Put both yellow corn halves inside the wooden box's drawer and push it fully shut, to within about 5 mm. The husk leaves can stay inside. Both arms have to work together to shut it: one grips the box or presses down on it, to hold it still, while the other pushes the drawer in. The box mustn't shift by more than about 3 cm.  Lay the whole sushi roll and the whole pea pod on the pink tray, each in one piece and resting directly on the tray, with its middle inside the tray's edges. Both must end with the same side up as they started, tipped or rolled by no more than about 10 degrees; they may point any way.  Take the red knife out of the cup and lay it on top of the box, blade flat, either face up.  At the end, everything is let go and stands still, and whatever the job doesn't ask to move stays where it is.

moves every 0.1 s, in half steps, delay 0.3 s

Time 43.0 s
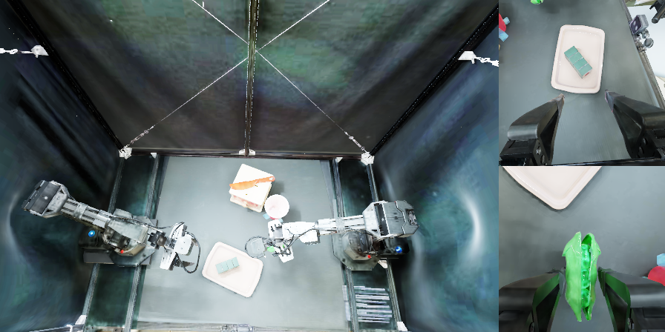C564 R528785298495600496541498409032 L458763289564575483477497403055

R392526414497444500490 L494526501502500507500
R420540434496460502490 L496524502502500507500
R445550450496472502490 L496524502502500507500
R470552473497486500490 L497524500502500507500
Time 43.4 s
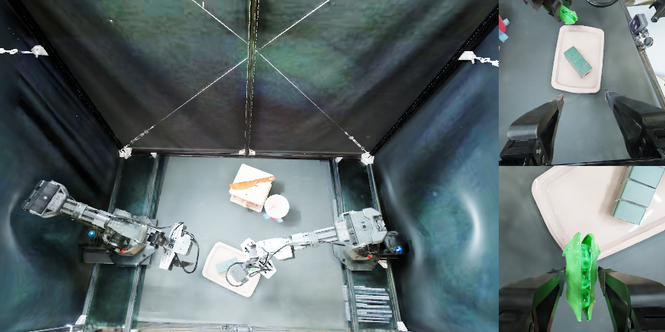C564 R509788282498600493570496429032 L458763289564575483476498403055

R482552484499494502490 L497524500502500507500
R491542491 L496524499502500507500
R494534491 L496524499502500507500
R499530494 L496524499501500508500
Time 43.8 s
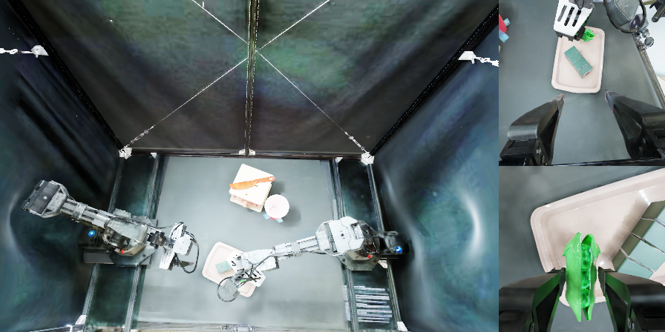C564 R503799277500600492578495438032 L458763289564575483476498403055

R504530495 L496524499501500506500
R505518494 L496524499501500508500
R504510495 L496524499502502507500
R502504497 L496524499502502507500
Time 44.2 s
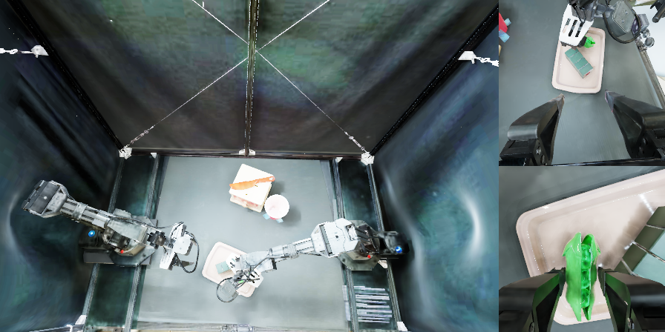C564 R502804277498600492579496438032 L458763289564574483477498403055

R504502495 L497524500502500507500
L496524502501500508500
R502500497 L494524501502500507500
L497524500502500507500
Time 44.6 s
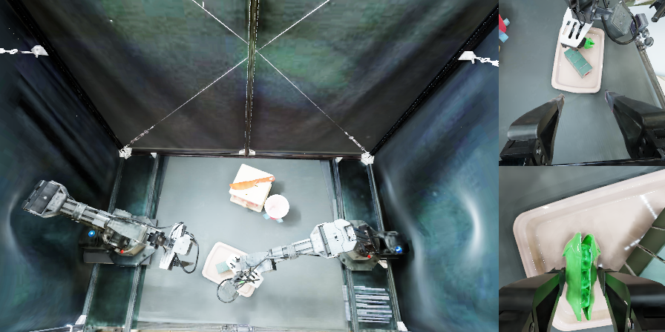C564 R502805277498600492579496438032 L458763289564575483476498403055

L497524500502500507500
L497524500501500508500
L496524499501500508500
L497524500502500507500
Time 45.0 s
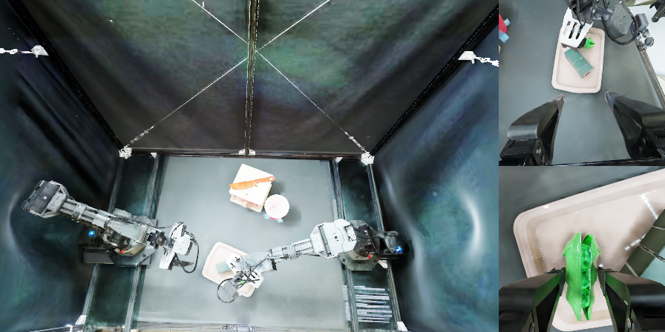C564 R502805277499600492579496438032 L458763289564574483476498403055

L498524503502500507500
L497524500502500507500
L497524500502500507500
L496524502502500507500
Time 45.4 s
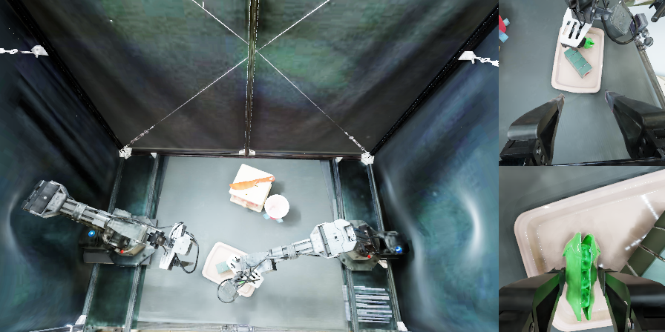C564 R502805276499600491579496439032 L458763289564574482476498403055

L496526499501500508500
L496524499501500508500
L497524500502500507500
L496524502502500507500
L497522500502500507500
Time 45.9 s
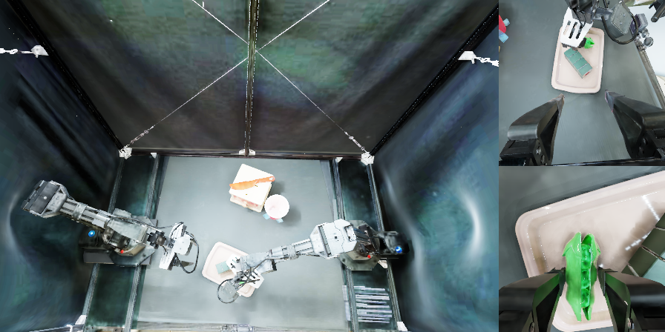C564 R502805276499600491579496439032 L458763289564574482476497403055

R499500502499500502517 L496524502502500507500
R499500502499500502517 L496524502502500507500
R500498500499502502512 L497524500502500507500
L497524500502500507500
R503502502 L497526500501500508500
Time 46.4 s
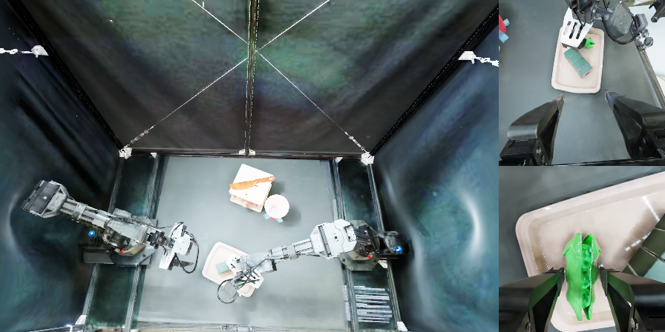C564 R502805276498600491579496439046 L458763289564574482476498403055

R503500502 L496524499501500508500
L496524502502500507500
R503476502 L496524502502500507500
R503454502 L496524502502500507500
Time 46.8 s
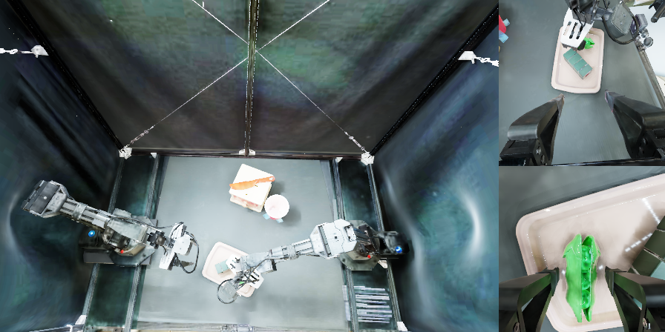C564 R502805276498600491579496439047 L458763289564574482476497403055

R511416508 L496524502502500507500
R516380512498504506500 L496526502504500508500
R538368523497510510500 L496526502504500508500
R557372534497512510500 L496524502502500507500
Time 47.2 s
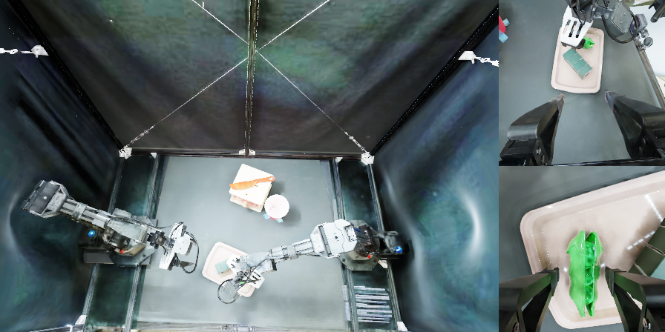C564 R504799276501600491579494439047 L458763289564574482476497403055

R579386541497514510500 L496526499501500508500
R590398546499516509500 L497524500501500508500
R598418542497516508500 L497526500501500508500
R601432542497514508500 L496526502502500507500
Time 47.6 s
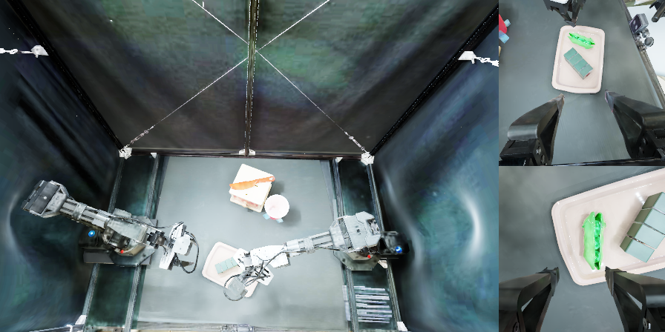C564 R514778280494599489576497435047 L458763289565574482476498403055

R584472534498512506500 L496524502502500507500
R567504527498512503500 L498524503502500507500
R540516517499508502500 L496524502502498507500
R517510510499506502500 L496524502502498507500
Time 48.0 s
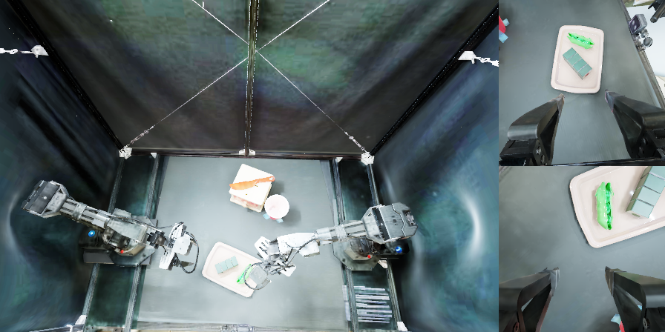C564 R528768285489599488573500432047 L458763289564574482476497403055

R506504509 L497524500502500507500
R504502508 L496524499501500508500
R504502508 L496524499501500508500
R502502507 L496524499502500507500
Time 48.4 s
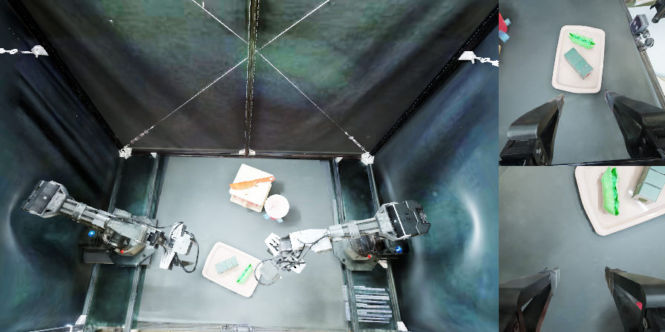C564 R532769286488599488572500430047 L458763289565574483477498403055

R503502510 L497524500504502508500
R502502507 L496524499502502507500
R502502507 L497524500501500508500
R502502507 L497524500502500507500
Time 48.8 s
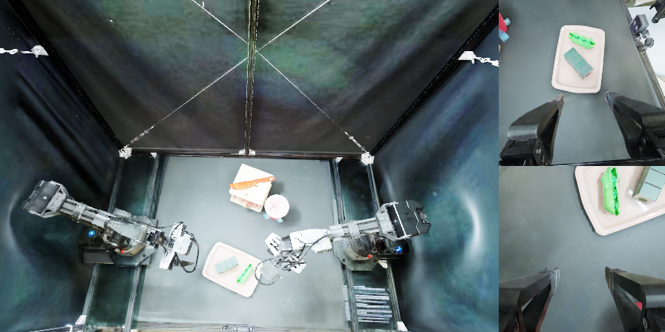C564 R533769286488599488572500430047 L458763289565574483477497403055

R502502507 L497524500502500507500
R502502507 L497524500502500507500
R502502507 L496524499502500507500
R502500504 L496524499502500507500
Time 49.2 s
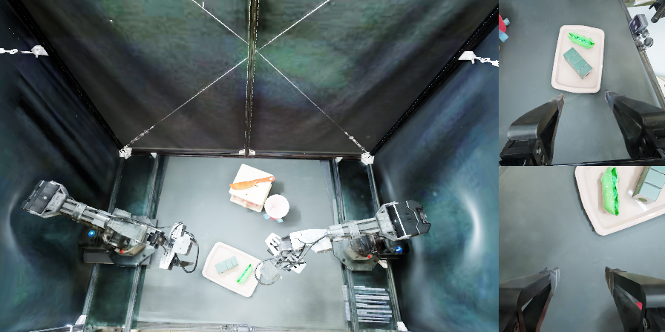C564 R533769286488599488571500430047 L458763289565574483477497403055

R502502504 L498524499502502507500
R504502505 L496524499501502508500
R502502504 L496522499502500507500
R504502505 L497524500502500507500
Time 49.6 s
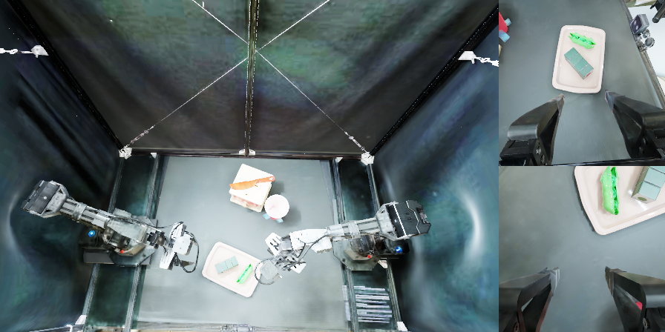C564 R533769287488599488571500430047 L458763289565574483477498403055

R502502504 L497524500502500507500
R504502505 L496524499501500508500
R502502504 L496524499501500508500
R502502507 L496524499502500507500
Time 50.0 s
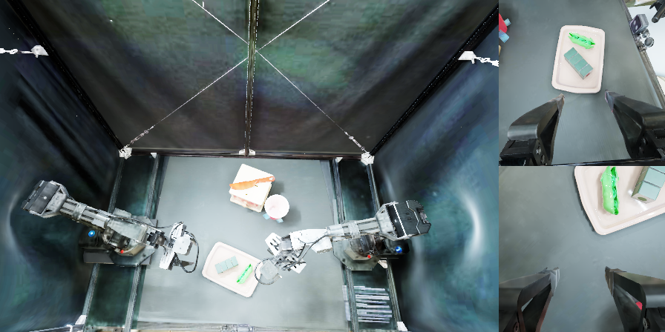C564 R533769287488599488571500430047 L458763289565574483477498403055

R504502505 L497524500502500507500
R502502504 L496524499502502507500
R502502504 L496524499502502507500
R504502505 L497524500502500507500
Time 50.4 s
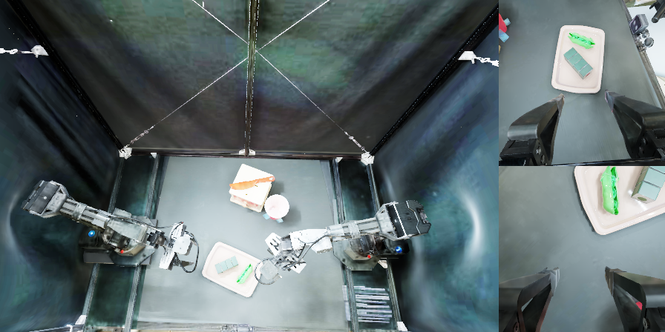C564 R533769287488598488571500430047 L458763289565574483477498403055

R502502504 L496524499501500508500
R504502505 L496524499501500508500
R504502505 L497524500502500507500
R504502505 L497524500504500508500
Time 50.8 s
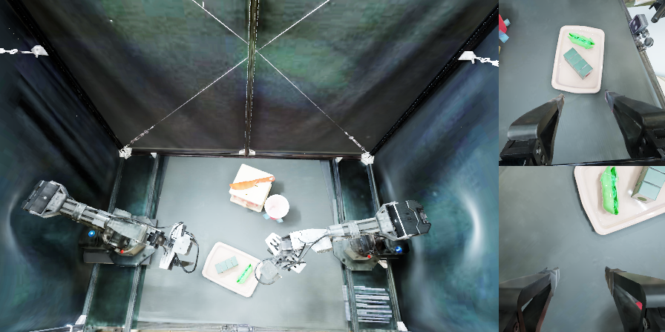C564 R533769287488598488571500430047 L458763289565574482477497403055

R501502506 L497524500502500507500
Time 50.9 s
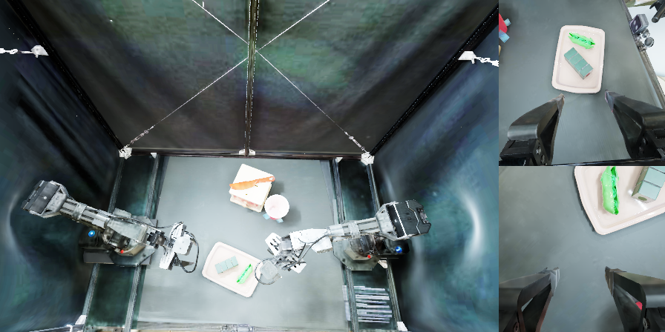C564 R533769287488599488571500430047 L458763289565574483477498403055

done
